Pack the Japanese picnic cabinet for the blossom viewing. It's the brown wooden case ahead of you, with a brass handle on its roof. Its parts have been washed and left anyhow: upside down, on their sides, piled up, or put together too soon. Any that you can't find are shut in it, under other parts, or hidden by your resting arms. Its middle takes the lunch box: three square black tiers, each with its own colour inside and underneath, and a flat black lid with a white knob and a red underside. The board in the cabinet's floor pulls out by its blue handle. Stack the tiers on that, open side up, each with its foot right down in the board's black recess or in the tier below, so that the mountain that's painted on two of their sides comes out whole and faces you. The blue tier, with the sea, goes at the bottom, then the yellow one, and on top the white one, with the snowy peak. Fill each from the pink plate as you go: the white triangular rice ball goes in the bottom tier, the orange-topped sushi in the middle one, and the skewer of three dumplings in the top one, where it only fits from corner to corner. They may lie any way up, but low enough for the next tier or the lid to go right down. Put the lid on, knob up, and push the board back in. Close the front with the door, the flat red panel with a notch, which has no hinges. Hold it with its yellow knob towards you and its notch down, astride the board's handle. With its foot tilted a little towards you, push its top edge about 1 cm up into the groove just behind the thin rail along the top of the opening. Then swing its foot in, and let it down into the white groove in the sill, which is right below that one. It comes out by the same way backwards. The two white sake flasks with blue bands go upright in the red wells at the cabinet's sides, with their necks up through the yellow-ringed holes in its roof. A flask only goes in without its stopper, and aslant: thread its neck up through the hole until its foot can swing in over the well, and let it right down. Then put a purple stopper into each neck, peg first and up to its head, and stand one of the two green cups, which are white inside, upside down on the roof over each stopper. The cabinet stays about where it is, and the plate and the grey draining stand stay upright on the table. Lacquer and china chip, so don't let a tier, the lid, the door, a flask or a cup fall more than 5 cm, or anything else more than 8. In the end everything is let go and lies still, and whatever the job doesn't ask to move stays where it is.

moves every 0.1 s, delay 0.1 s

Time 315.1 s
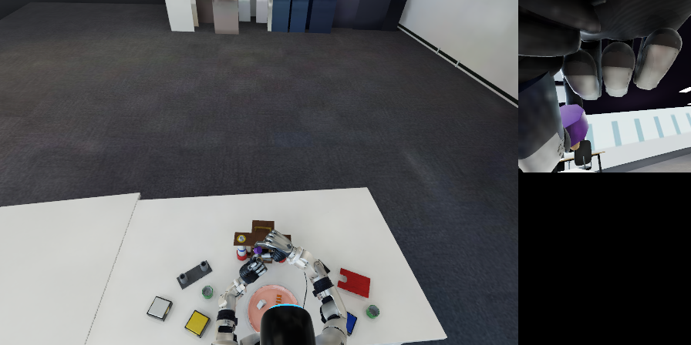C547 R505715368421561503554572456024e564724321 L504728362520403511555520581033e477743300

R540519537480516482490 L474491467501506499500
R538518534479516479490 L474491468502502497500
R533517531479516477490 L475495473503497497500
R529513526479516476490 L480497479502495498500
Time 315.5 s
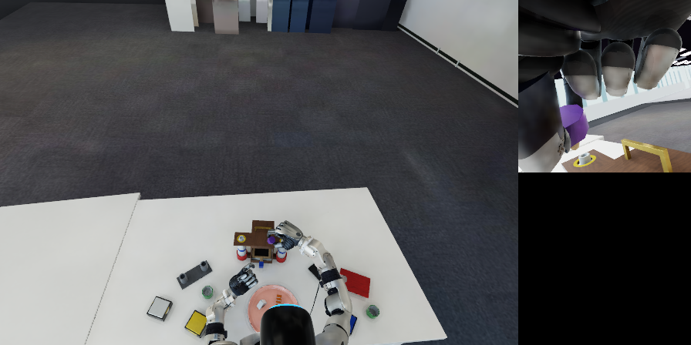C547 R517721380439580501559546434024e567717324 L496727351520403511558521579033e471745290

R528510522479517476490 L484497484501495501500
R527510517480517477490 L490497491501496501500
R527512513481517479490 L494499496
R519515508487512487490 L497500499
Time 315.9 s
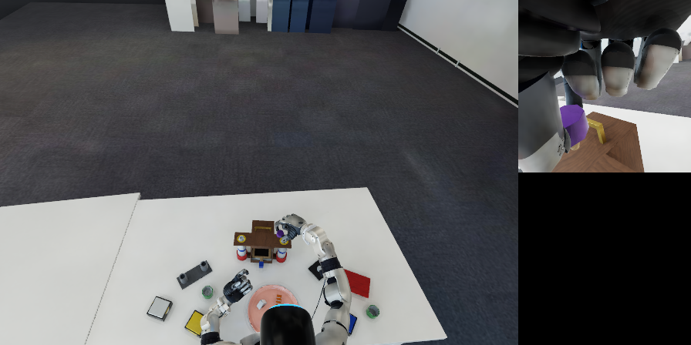C547 R526723388463593491553513416024e565709329 L492726346520402510555519581033e470745284

R511516504493507493490 L497501500
R505513501497503496490 L497502500
R503509501498502498490 L497502500
R502506501 L497502500
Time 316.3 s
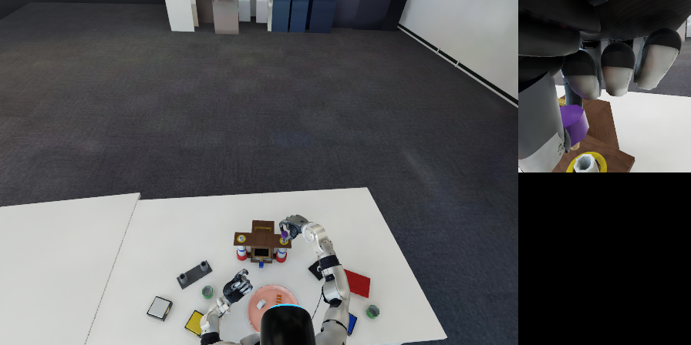C547 R529727389471594485547501412024e563707330 L492726346520402510555519581033e470745284

R502504500 L498501500
R502503500
hold
hold
